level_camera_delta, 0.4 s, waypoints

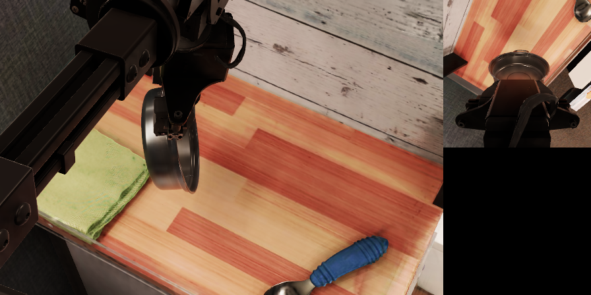R -39 436 337, -13 98 14, 5 15 -99, 35. Camera 603, 0 83 55, 100 0 0

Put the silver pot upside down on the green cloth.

R477506509496506550465
